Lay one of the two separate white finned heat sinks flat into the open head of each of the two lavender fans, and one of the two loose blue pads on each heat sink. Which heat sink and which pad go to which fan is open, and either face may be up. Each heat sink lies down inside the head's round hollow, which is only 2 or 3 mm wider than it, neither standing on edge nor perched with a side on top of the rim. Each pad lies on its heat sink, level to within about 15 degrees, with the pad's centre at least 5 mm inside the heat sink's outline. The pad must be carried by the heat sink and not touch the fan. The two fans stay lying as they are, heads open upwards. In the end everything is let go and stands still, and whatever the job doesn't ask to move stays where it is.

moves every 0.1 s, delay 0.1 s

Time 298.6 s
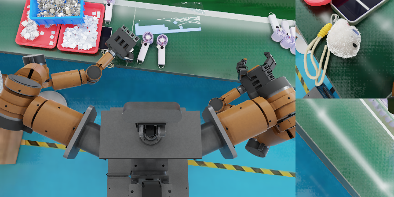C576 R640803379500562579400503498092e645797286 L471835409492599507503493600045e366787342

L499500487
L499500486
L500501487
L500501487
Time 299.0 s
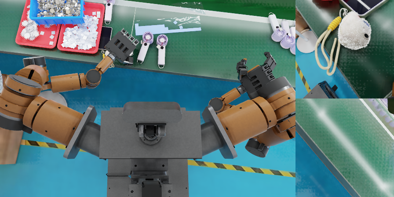C576 R640803379500562579400503498092e645797286 L471835402492599507503493600045e365789339

L499500486
L499500487
L499501488
L499501489
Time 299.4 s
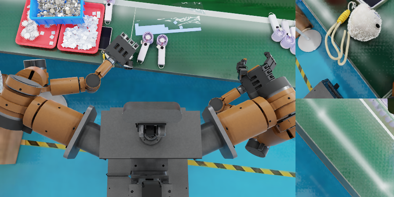C576 R640803379500562579400503498092e645797286 L470835397492599507503493600045e364790337

L500500490
L500500491
L500500495
L499500496
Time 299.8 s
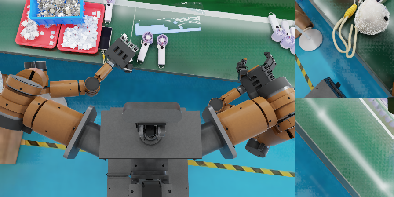C576 R640803379500562579400503498092e645797286 L470835394492599507503493600045e364791335

L499500494
L499501493
L500500494
L500500495
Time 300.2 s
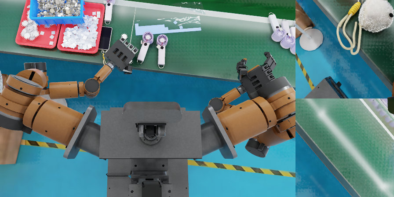C576 R640803379500562579400503498092e645797286 L470835391492599507503493600045e363791334

L500500495
L500500496
L500500497
L499500497
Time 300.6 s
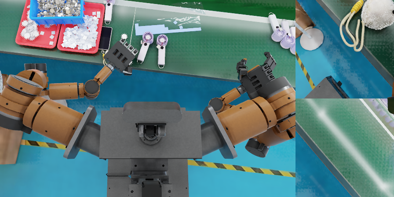C576 R640803379500562579400503498092e645797286 L470835389492599507503493600045e363792333

L499500497
L500501497
L500501497
L500500498
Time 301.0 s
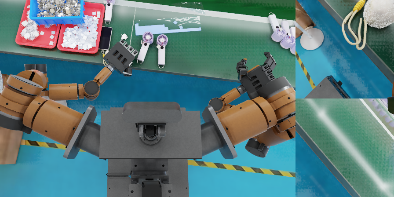C576 R640803379500562579400503498092e645797286 L469835388492599507503493600045e363792332

L500500498
L500500497
L500500497
L500500498
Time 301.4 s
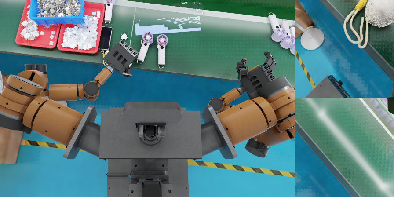C576 R640803379500562579400503498092e645797286 L469835387492599507503493600045e363792332

L500500498
hold
L500500498
L500500497
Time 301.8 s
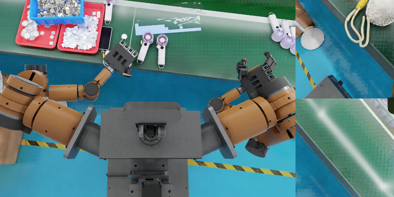C576 R640803379500562579400503498092e645797286 L469835386492599507503493600045e363792331

L500500497
hold
hold
hold
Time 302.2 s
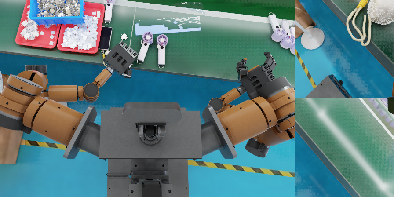C576 R640803379500562579400503498092e645797286 L469835386492599507503493600045e362792331

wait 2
L498500499505500500510
L496501497510500500510
L497503498506500500500
L499503500
L499502500
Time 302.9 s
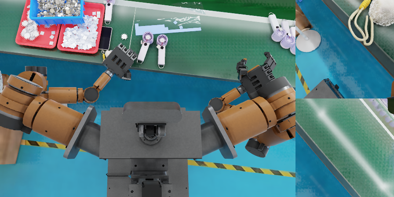C576 R640803379500562579400503498092e645797286 L468835385492598516503484599056e362793329

L500503500
L500503500
hold
L500501500500500500493
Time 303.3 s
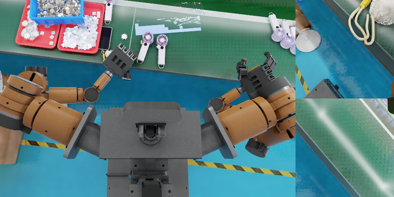C576 R640803379500562579400503498092e645797286 L468836385492598516503484599055e362793329

L500501500500500500493
L500500499500500500490
L500500500500500500491
hold
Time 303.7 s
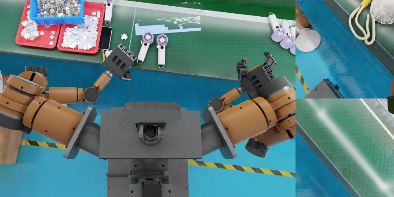C576 R640803379500562579400503498092e645797286 L468836385492598516503484599039e362793329

hold
L500496500
L500492500
L500490500
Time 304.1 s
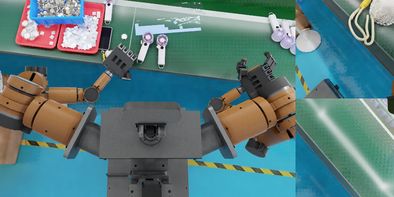C576 R640803379500562579400503498092e645797286 L468834385492598516503484599039e362793329

L500489500
L500488501
L500487502
L501487503
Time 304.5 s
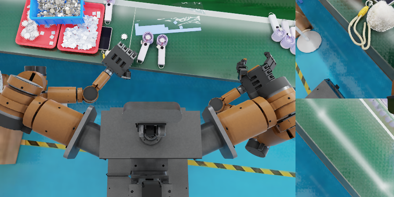C576 R640803379500562579400503498092e645797286 L468829385492598516503484599039e361792330

L501488502
L500488502
L500487504
L501487504
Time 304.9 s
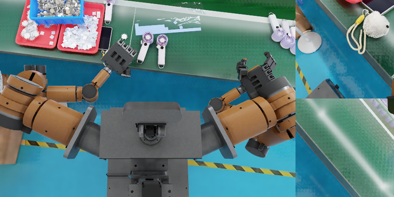C576 R640803379500562579400503498092e645797286 L468824386492598516503484599039e361792331

L501487503
L501487504
L501491503e502495511
L501491502e502494512
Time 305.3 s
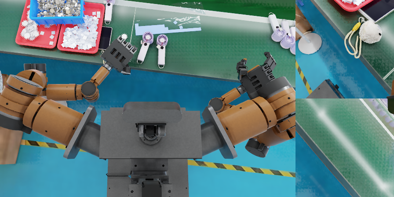C576 R640803379500562579400503498092e645797286 L469819388492598516503485599039e362791334

L501488503
L501487504
L500486504
L500488504
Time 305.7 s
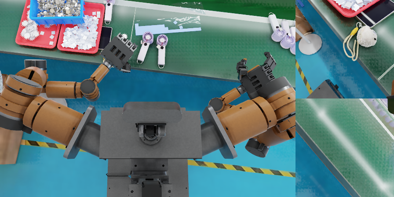C576 R640803379500562579400503498092e645797286 L469814389492598516503484599039e363789337

L501494502
Le502497506
Le501497506
hold
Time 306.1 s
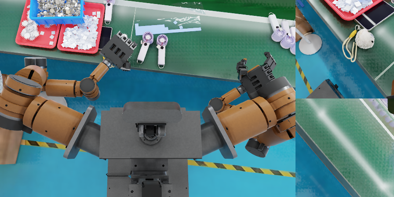C576 R640803379500562579400503498092e645797286 L469812390492598516503484599039e363788339

hold
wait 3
L503499503e503500500
L510496511502499499500e510501501
L520492520505499498500e519502502
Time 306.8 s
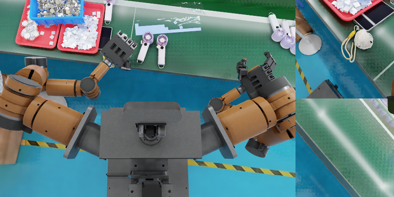C576 R640803379500562579400503498092e645797286 L471811392493598517502483599039e366788340

L529488527506499497500e526502502
L534486533506499497500e533501503
L538487536506499498500e539499503
L541488536505499498500e543497502
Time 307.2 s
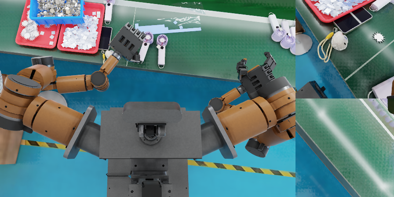C576 R640803379500562579400503498092e645797286 L485806406496596526500474596039e379788341

L542491533503499499500e546494501
L541496529501500501500e546491500
L541501522498501502500e545488499
L539506514496502502500e542486497
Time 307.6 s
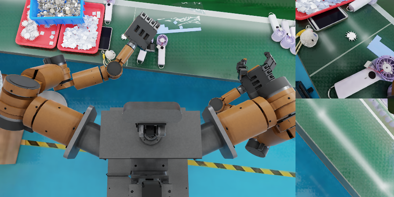C576 R640803379500562579400503498092e645797286 L502805418495596528501472596039e396785341

L537509506495503502500e537486496
L532512500494503502500e533486496
L527512495494503502500e526487496
L520510494495503502500e519490497
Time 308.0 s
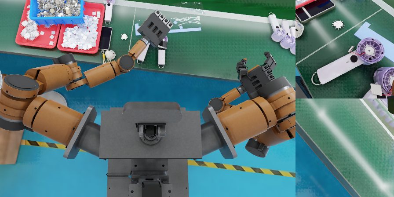C576 R640803379500562579400503498092e645797286 L518811420493598519506482598039e412780340

L512505495497502501500e511494498
L504501498e504498499
hold
hold
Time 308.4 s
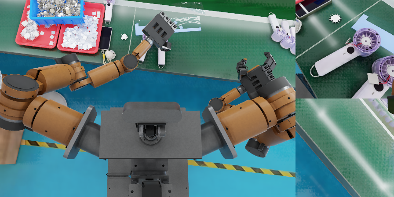C576 R640803379500562579400503498092e645797286 L521812419492598516508484598039e415778340

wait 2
L497507501e496501502
L491521501e490503506
L489523502e489503507
L493511502e495501503
L498501501
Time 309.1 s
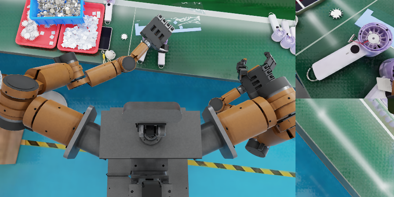C576 R640803379500562579400503498092e645797286 L518819419493598516508485598039e413778341

hold
hold
hold
L500500500500500500518
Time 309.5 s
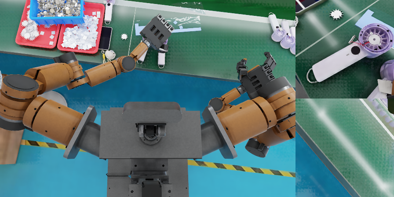C576 R640803379500562579400503498092e645797286 L518819419492598516508484598039e413778341

L500500500500500500518
hold
hold
hold
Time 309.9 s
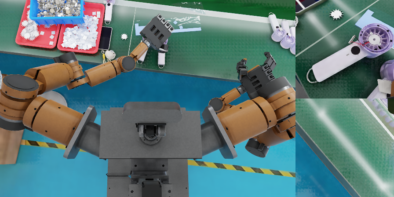C576 R640803379500562579400503498092e645797286 L518819419492598516508484598057e413778341

hold
L500497500
L500494500
L500491499500500500506
L500488499500500500506
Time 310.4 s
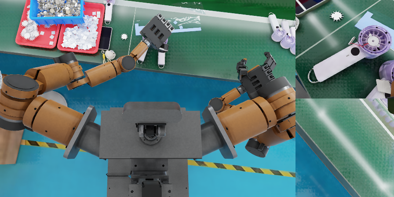C576 R640803379500562579400503498092e645797286 L518816419492598517508484598061e413779340

L501487499
L501489500
L501495500e499498504
Le498497505
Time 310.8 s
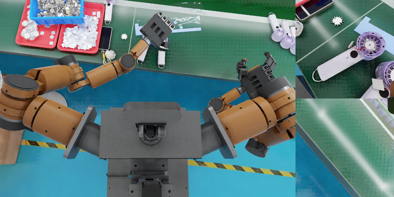C576 R640803379500562579400503498092e645797286 L518812419492598516508484598063e414780339

hold
hold
hold
hold
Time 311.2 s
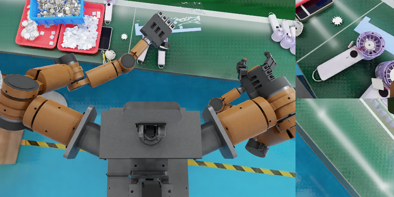C576 R640803379500562579400503498092e645797286 L518812419492598516508484598063e412779340

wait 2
L495500503e496501502
L483500512501499499500e484504509
L468501521e470505517
L455503525502499501500e457504522
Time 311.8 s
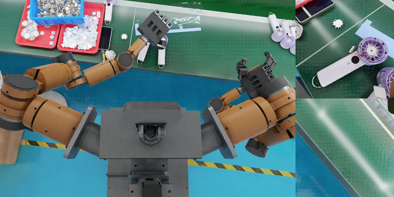C576 R640803379500562579400503498092e645797286 L510812424493598517507483598063e404780344

L446504524e447501525
L440506520501501502500e438497525
L437509514499502503500e435491522
L436512507497502503500e436486518
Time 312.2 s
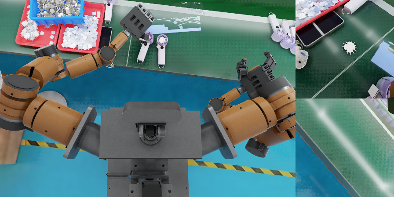C576 R640803379500562579400503498092e645797286 L485814432491598517509483598063e381778353

L440513501496502504500e442483513
L447513497496501505500e451481508
L459510495496500504500e464484505
L475506497497500502500e479490502
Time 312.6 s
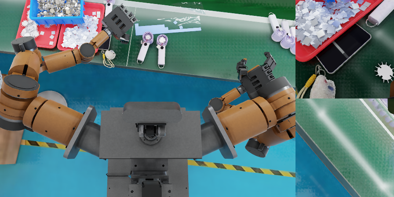C576 R640803379500562579400503498092e645797286 L464819431487598512511490599063e361773357

L491502499e492496501
hold
hold
hold
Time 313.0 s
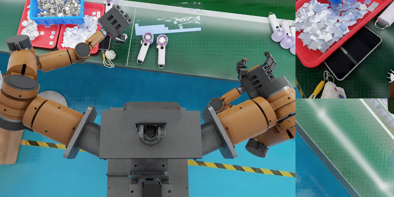C576 R640803379500562579400503498092e645797286 L460820430486598510511492599063e357771357

hold
L501502500e501501499
L501506501502500500500e502504497
L501512501503500499500e502508494
L500518500e503510493
L499521499502500501500e504510493
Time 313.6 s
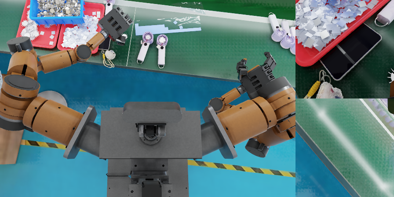C576 R640803379500562579400503498092e645797286 L461825430487598513511489599063e358773356

L499519498e504508494
L499513498e502505496
L500505499e501502498
hold
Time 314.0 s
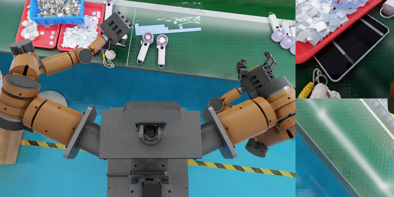C576 R640803379500562579400503498092e645797286 L460830430486598514511488599063e359775354

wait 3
L500503500498500501500
L499506499496500501500
L500505499
L500505500
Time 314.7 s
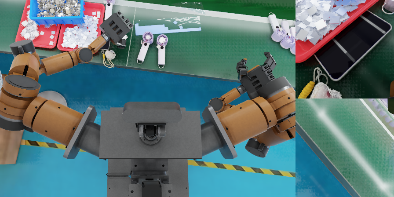C576 R640803379500562579400503498092e645797286 L460832430485598511511491599063e359775354

L500504500
L500503500
L500502500
L500502500
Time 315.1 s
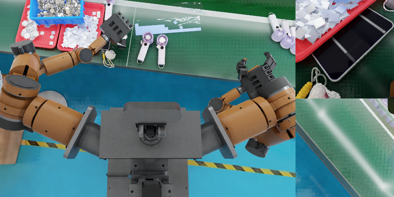C576 R640803379500562579400503498092e645797286 L460834430485598511511491599063e360776354

L500502500500500500492
L500501500500500500492
L500501500500500500490
L500502500500500500490
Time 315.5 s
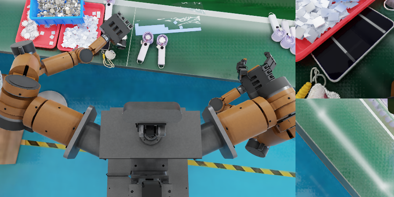C576 R640803379500562579400503498092e645797286 L460834430485598511511491599048e360776354

hold
hold
L501500498
L501500496
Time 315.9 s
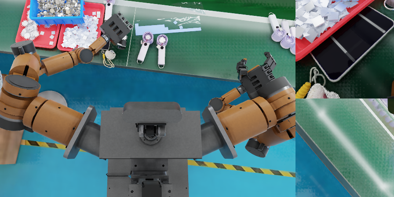C576 R640803379500562579400503498092e645797286 L460834430485598511511491599045e360776353

L503500492
L504500489499501499500
L505500487
L504500487
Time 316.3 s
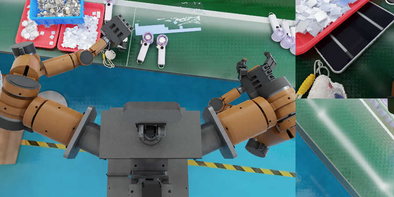C576 R640803379500562579400503498092e645797286 L462834425486598510512491599045e359777352

L504501486
L503501489
L503501489
L503500488500500499500
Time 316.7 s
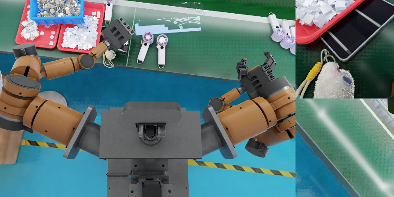C576 R640803379500562579400503498092e645797286 L463834420486598510512491599045e359779350

L503500487
L503501489
L502501489499500499500
L501500487
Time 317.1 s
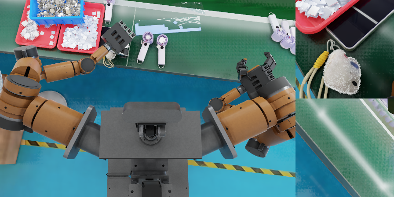C576 R640803379500562579400503498092e645797286 L464834415487599510512492599045e359780349

L500500486
L501500489
L500501489499500499500
L499501487
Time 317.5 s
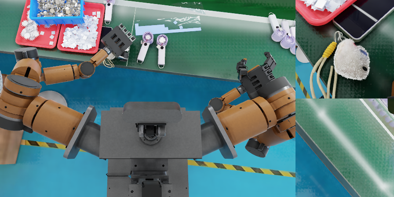C576 R640803379500562579400503498092e645797286 L465834410488599509512492599045e358781347

L498501487
L499500489
L499500489500500499500
L498500487
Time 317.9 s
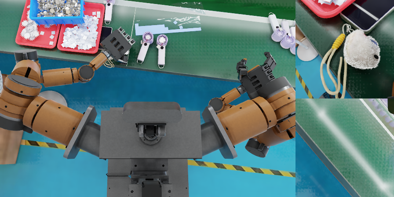C576 R640803379500562579400503498092e645797286 L464834404489599509511492599045e356782345

L498501487
L499501489500500499500
L499500489
L498500489
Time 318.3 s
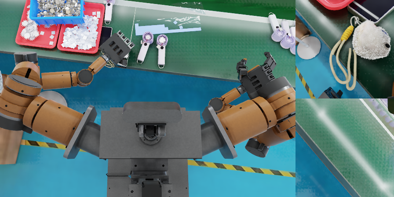C576 R640803379500562579400503498092e645797286 L463835399490599509511492599045e355783343

L499501489499500499500
L499501490
L499500493
L499500493
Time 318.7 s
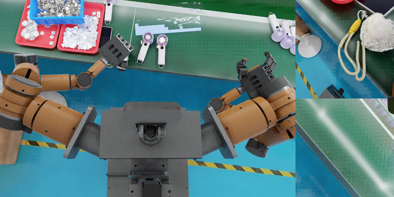C576 R640803379500562579400503498092e645797286 L463835395490599508511493599045e354784341

L499500493
L499500493
L500500493
L500500494
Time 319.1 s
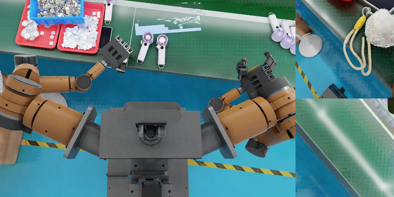C576 R640803379500562579400503498092e645797286 L462835392490599508511493599045e353785340

L500500495500501499500
L499500496
L499501496
L500501496
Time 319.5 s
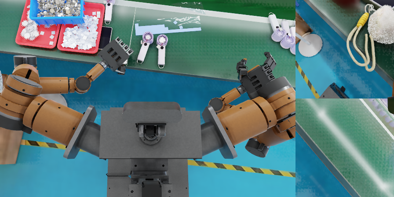C576 R640803379500562579400503498092e645797286 L462835390491599509512493599045e352785339

L500500497
L500500497
L500500497
L500500497
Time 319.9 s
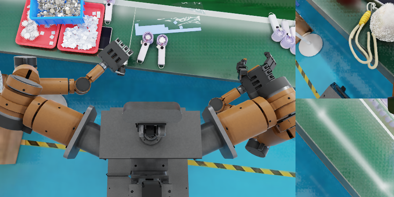C576 R640803379500562579400503498092e645797286 L462835389491599508512493599045e352785339

L500500497
L500500498
L500500498e500497504
L500500497e500497504
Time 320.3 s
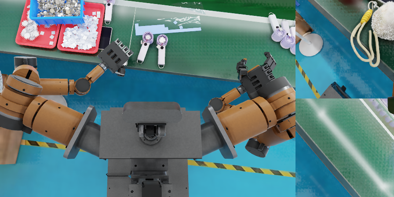C576 R640803379500562579400503498092e645797286 L462835388491599508512493599045e352785338

L500500498
L500500498500500499500
hold
L499500499
